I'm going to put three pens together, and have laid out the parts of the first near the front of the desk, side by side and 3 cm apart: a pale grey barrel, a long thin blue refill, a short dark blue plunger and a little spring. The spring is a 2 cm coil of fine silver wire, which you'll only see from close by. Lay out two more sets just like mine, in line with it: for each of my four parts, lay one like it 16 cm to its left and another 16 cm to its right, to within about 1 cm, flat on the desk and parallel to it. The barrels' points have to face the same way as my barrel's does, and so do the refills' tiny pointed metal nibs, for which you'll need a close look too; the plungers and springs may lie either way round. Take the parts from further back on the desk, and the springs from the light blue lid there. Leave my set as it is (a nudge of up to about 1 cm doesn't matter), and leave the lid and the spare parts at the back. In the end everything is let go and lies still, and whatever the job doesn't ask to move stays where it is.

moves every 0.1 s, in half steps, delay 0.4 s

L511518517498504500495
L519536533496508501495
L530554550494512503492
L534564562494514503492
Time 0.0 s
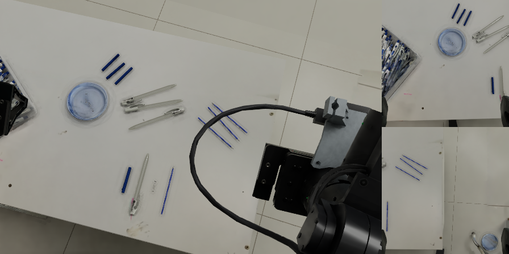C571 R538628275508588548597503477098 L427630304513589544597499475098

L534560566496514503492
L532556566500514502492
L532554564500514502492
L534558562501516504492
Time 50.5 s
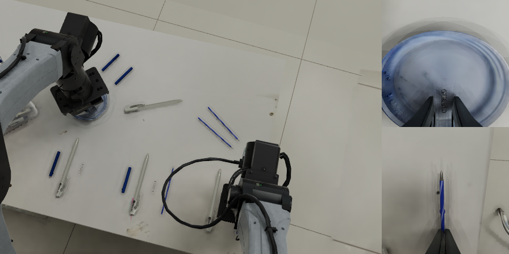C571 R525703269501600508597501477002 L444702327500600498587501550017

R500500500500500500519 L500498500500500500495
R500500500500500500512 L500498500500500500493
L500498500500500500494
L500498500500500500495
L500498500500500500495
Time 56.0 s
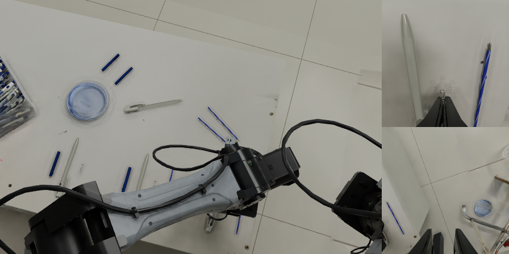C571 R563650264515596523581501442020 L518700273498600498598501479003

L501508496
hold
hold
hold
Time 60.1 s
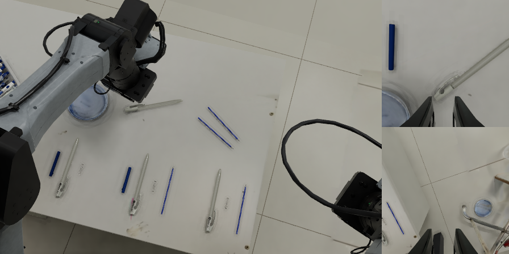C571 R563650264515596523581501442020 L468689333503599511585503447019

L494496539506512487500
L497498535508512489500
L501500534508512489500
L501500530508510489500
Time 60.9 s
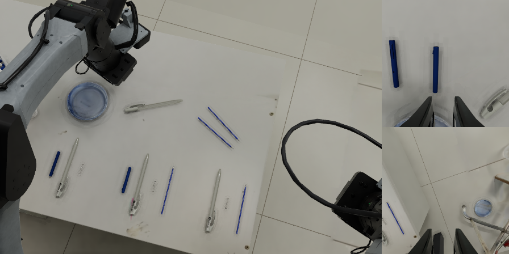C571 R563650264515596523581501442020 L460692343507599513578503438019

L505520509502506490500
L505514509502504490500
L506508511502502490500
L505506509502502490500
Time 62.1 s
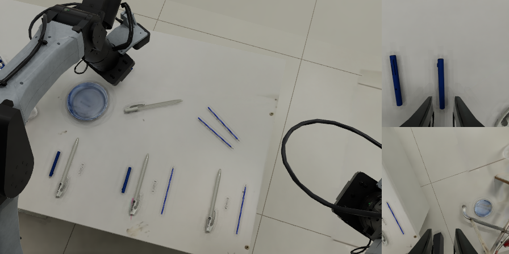C571 R563650264515596523581501442020 L460696346513598516575501433019

hold
hold
L500512502
L501520504
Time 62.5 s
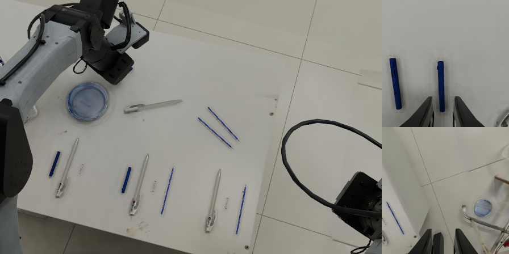C571 R563650264515596523581501442020 L461696346515598516574500433019

L501524504
L499524504
L501518506
L501514508502498502500
L501514506
L501514504
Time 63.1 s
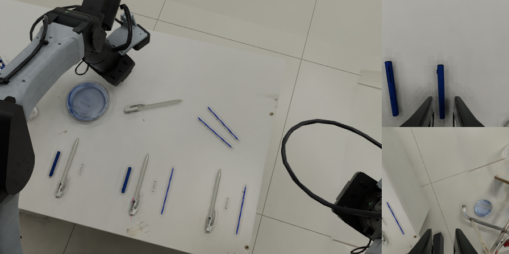C571 R563650264515596523581501442020 L461699346515598515574499433019

L500512502
L500508502
L500504502
hold
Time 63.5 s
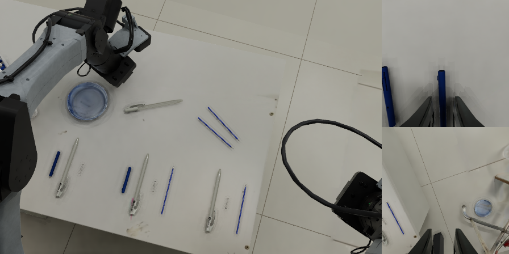C571 R563650264515596523581501442020 L461702347515598516574500433019

hold
hold
hold
L498502500500498502495
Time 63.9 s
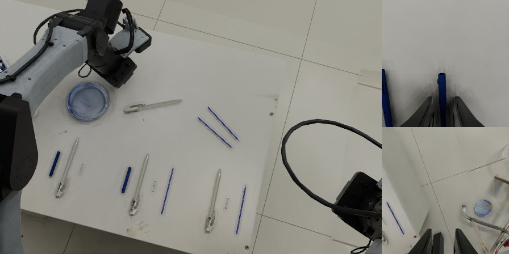C571 R563650264515596523581501442020 L461702347515598516574500433019

L498502500500498500495
L498502500500498500492
L498500500500500500493
L500500500500500500495
L500500500500500500495
L500500500500500500495
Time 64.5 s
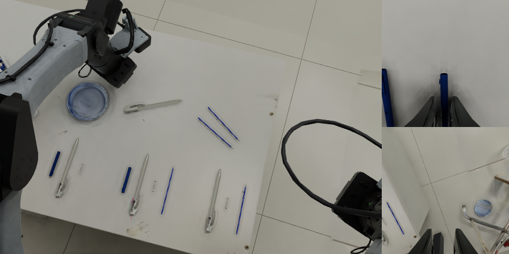C571 R563650264515596523581501442020 L461703347514598517575500434013

hold
hold
hold
L500472500500500500506
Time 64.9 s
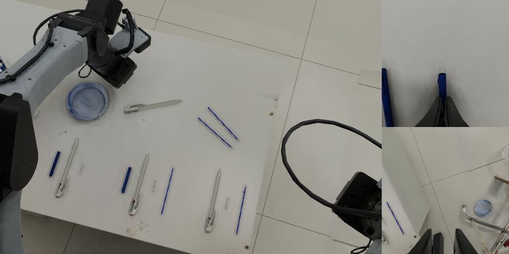C571 R563650264515596523581501442020 L461703347514598517575500434005

L500446500
L508422489500498500500
L517404479502494500500
L528406457504490499500
L540404441506488497500
L546412430508486497500
L543428427506484497500
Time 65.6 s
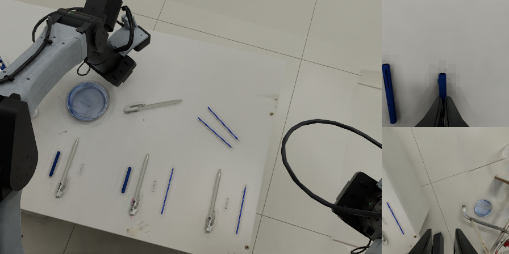C571 R563650264515596523581501442020 L461700346513598514576499435005

L541446427504482499500
L540454429506482497500
L542456429508482497500
L542454433510482497500
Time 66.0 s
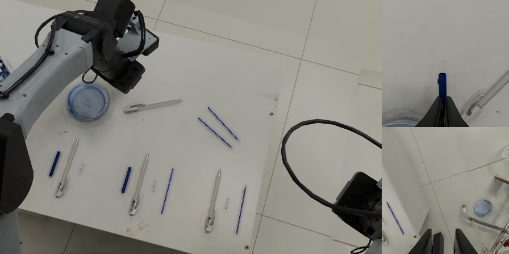C571 R563650264515596523581501442020 L468691336512598515579500438005

L545452438512480496500
L545456438511480494500
L543462437509480495500
L541466435509478495500
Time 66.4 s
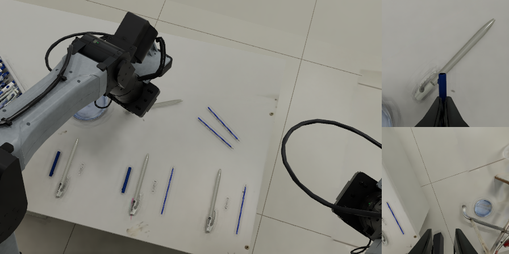C571 R563650264515596523581501442020 L475689322510599513582500443005

L543468437509478495500
L543470435509478495500
L543472437509478495500
L541474437509478495500
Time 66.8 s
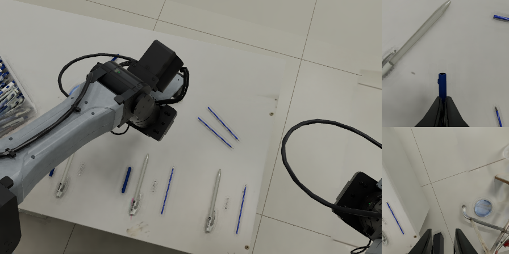C571 R563650264515596523581501442020 L482688312509599515585501447005

L541478437509478495500
L539480437509478495500
L537484440509478495500
L536486442509478495500
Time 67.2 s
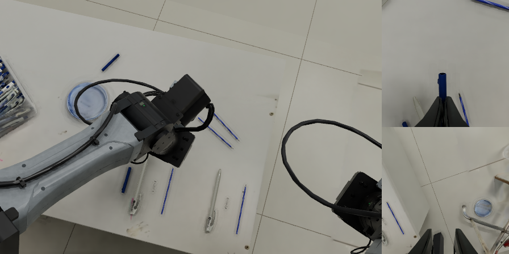C571 R563650264515596523581501442020 L490689299507599516588502453005

L531492451509478495500
L528496455507478495500
L521506466507478495500
L516512475506478497500
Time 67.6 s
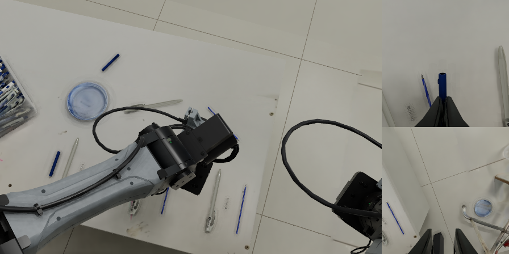C571 R563650264515596523581501442020 L497690287505598517591503459005

L508512487504482499500
L503516495504484499500
L500518498504486499500
L498514500504488501500
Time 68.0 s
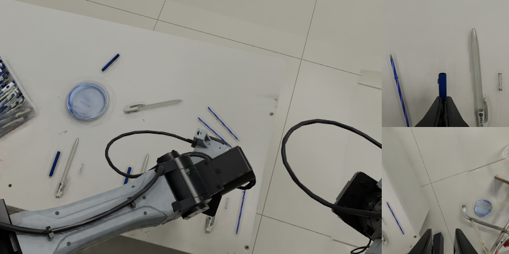C571 R563650264515596523581501442020 L502691279506598519594501466005

L498514500504492501500
L498512502504496501500
L497512505
L497508505
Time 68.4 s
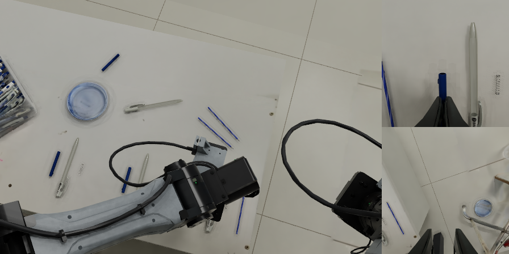C571 R563650264515596523581501442020 L504695277505598520596501473005

L497508505
L496510503
L496510503
L494506503
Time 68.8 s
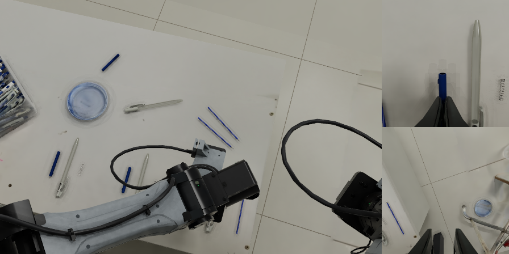C571 R563650264515596523581501442020 L504698277504598520597501475005

L497500505
L497496505
L496496503
L494496503
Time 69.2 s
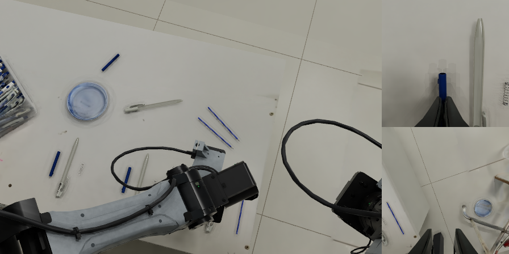C571 R563650264515596523581501442020 L504700277505598520597501475005

L496496503
L496496501
L498496500
hold
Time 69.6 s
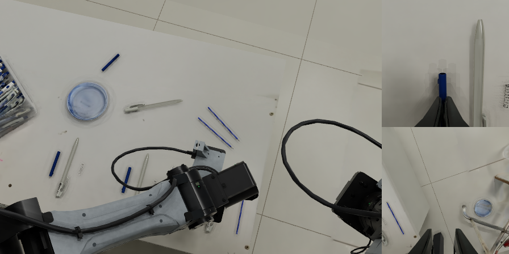C571 R563650264515596523581501442020 L504700277505598521597501475005

hold
hold
hold
hold
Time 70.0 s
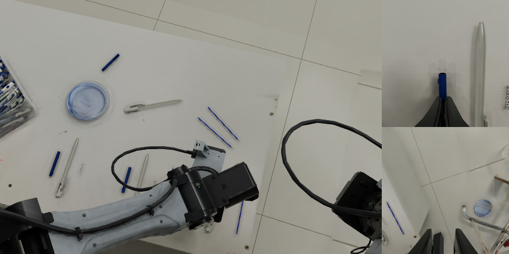C571 R563650264515596523581501442020 L504700277504598522597501475005

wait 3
L500502500
L500508500
L500510500
L500510500
L500512498
L498510498
L498510498
L498510498
L500510498
L500508500
L500506500
L500506500
L500504500
L498504500
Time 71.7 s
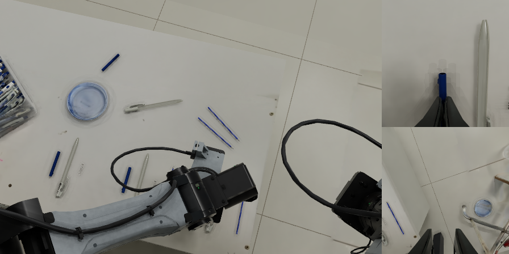C571 R563650264515596523581501442020 L503701277504598522597502475005

hold
hold
L500500500500500500517
L500500500500500500517
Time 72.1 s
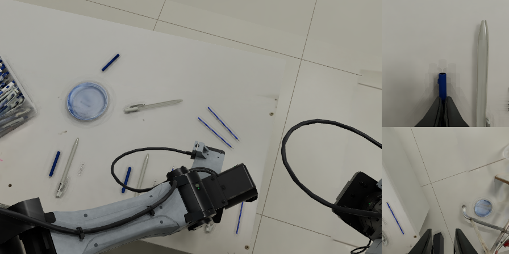C571 R563650264515596523581501442020 L503701277504597522597502475005

L500500500500500500512
hold
hold
hold
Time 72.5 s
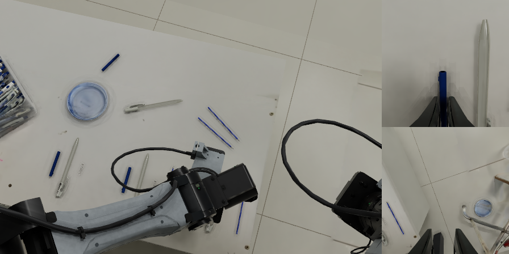C571 R563650264515596523581501442020 L503701277504598522597502475021

L500474500
L500446500
L505432507500516500500
L511422517500532498500
L514426528499548496500
L512432537497556496500
L515442544497560496500
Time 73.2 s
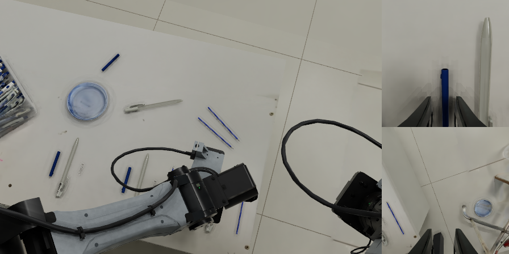C571 R563650264515596523581501442020 L503700277502598521597503475021

L519448546495562497500
L523456545496566499495
L523468543496566501495
L518484542494566503500
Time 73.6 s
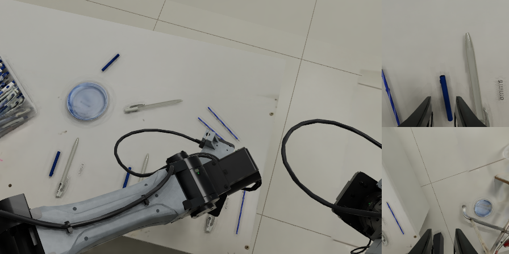C571 R563650264515596523581501442020 L504694281505598520590504457021

L516490540495566505500
L517488542494566503500
L519486544494568501500
L518486542496568501500
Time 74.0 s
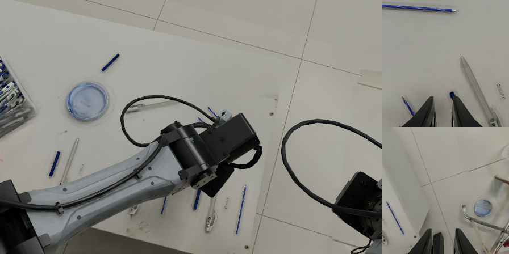C571 R563650264515596523581501442020 L507688290510598517575504434017

L516488538496566501500
L515492532496566501500
L514494528494566501500
L514494526494566501500
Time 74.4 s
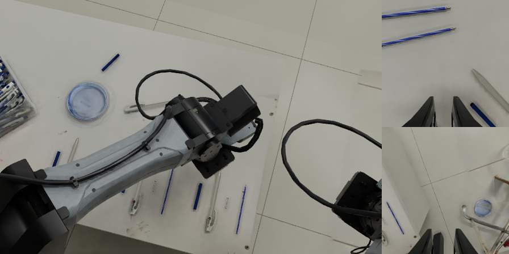C571 R563650264515596523581501442020 L509688299511599512550505414017

L512496523494566501500
L509496519496566501500
L506498515496566501500
L506498515496564501500
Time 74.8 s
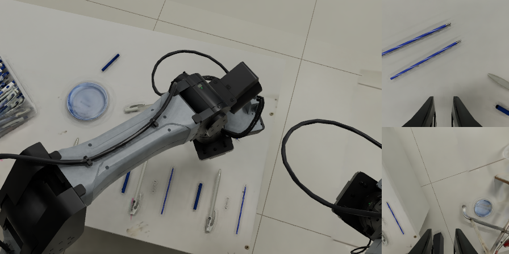C571 R563650264515596523581501442020 L511689304511599508527505404017

L508500513496564499500
L505502509496564499500
L505506505494564499500
L504506501494564499500
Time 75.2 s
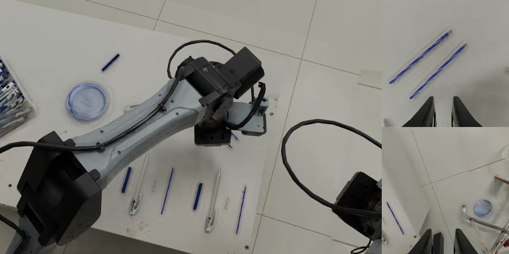C571 R563650264515596523581501442020 L512691310510599505493505400017

L504508497496564499500
L501508492496562499500
L501506492496562499500
L503506493495554497500
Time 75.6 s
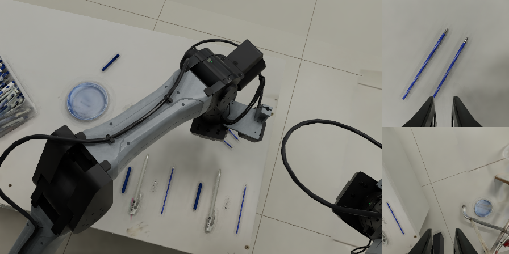C571 R563650264515596523581501442020 L513693312509600502465505406017

L503508495495546497500
L503502493495530497500
L503498495495518495500
L505494495495510495500
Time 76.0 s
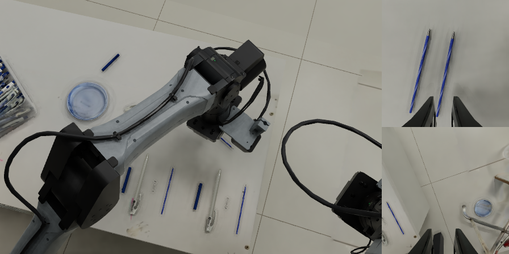C571 R563650264515596523581501442020 L513695312506600500440504420017

L505494495493506495500
L503494495493504495500
L505492495493504495500
L503494495495502495500
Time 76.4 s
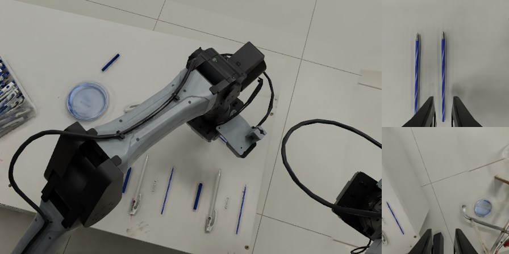C571 R563650264515596523581501442020 L512696312506600499432504427017

L502494498
hold
hold
hold
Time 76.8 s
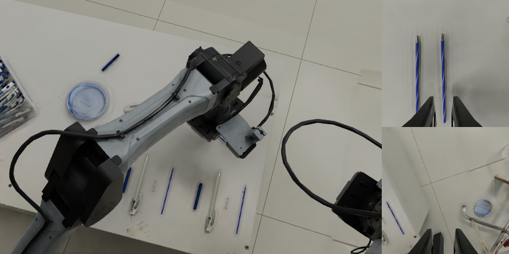C571 R563650264515596523581501442020 L513696312507600498430504428017

hold
hold
L500510500
L500520502
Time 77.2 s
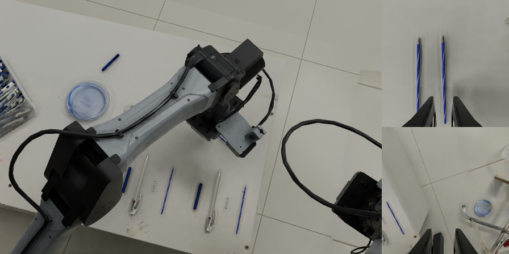C571 R563650264515596523581501442020 L513696312508600497430504428017

L500526502
L503526504
L505526505
L505526507
L505522505
L503522506
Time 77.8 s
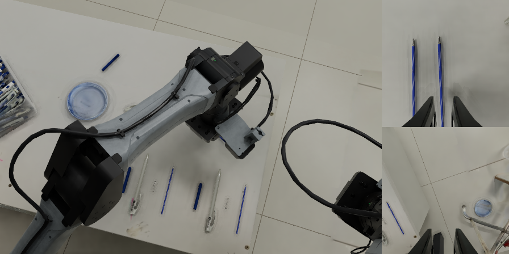C571 R563650264515596523581501442020 L513698311508600496430503428017

L503526504
L502524502
L503522504
L503518504
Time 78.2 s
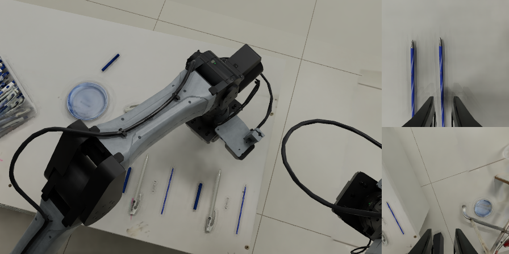C571 R563650264515596523581501442020 L513700311508600497430503428017

L502516502
L500516502
L500516500
L500514500
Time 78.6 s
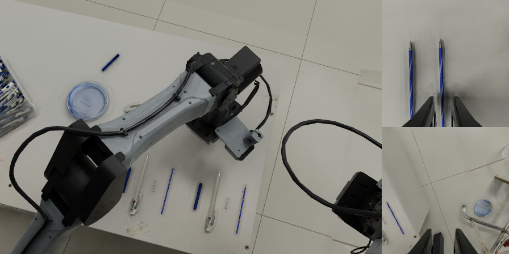C571 R563650264515596523581501442020 L513701312509600497430504428017

L500510500
L500506502
hold
hold
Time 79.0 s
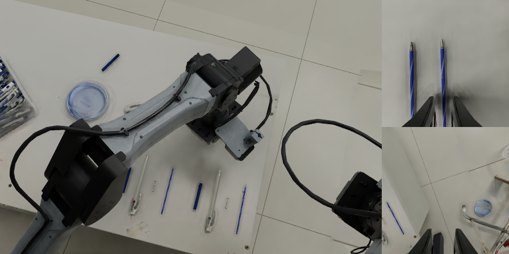C571 R563650264515596523581501442020 L513702312509600497430504428017

hold
L500504500
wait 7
L498504498
L498504498
L498504498
L498502498
L498502498
L498504498
L498504498500498502495
L498502498500498502495
L498502500500498502493
L500502502502498500495
L501502504502500500495
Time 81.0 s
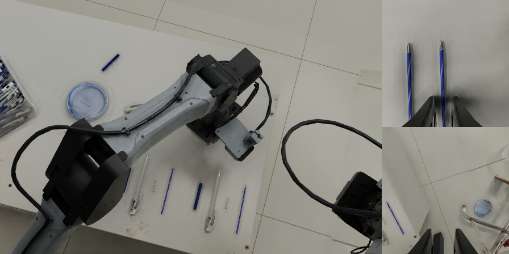C571 R563650264515596523581501442020 L513703311508600497430503428015

L505502505504500499495
L505502507
L507502509
L507502509
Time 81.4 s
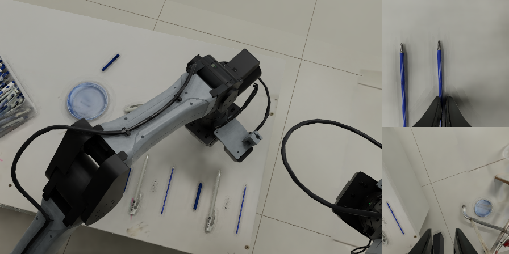C571 R563650264515596523581501442020 L512703311507600495430502428005

L507502509
L507476509504500497506
L507448509
L501426506504488497500
L490406502504476499500
L464408487500460500500
L449402482502450500500
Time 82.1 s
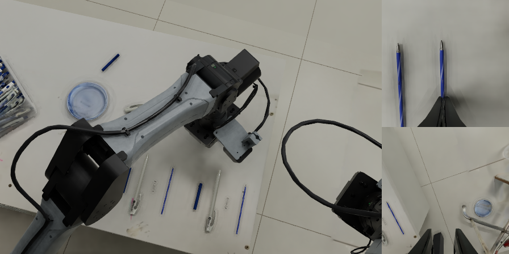C571 R563650264515596523581501442020 L512703311507600495430502428002

L436398481506444497500
L438398491509440493500
L439412495511440492500
L439428495509438493500
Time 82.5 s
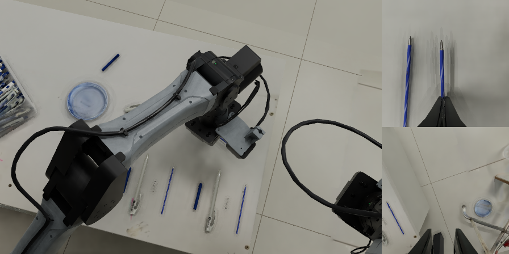C571 R563650264515596523581501442020 L511700310505600495438499421002

L438438493509440493500
L440440491511440492500
L440440493511440492500
L441440495513438492500
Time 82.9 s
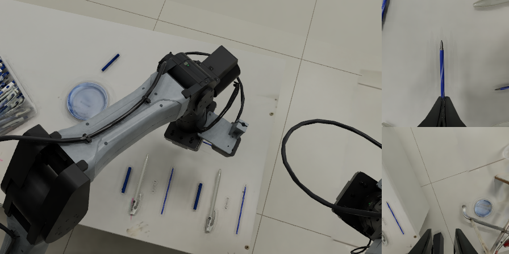C571 R563650264515596523581501442020 L499692306504600496462498408002

L441444495513438492500
L436450494511438492500
L438454493511440492500
L438458493511440492500
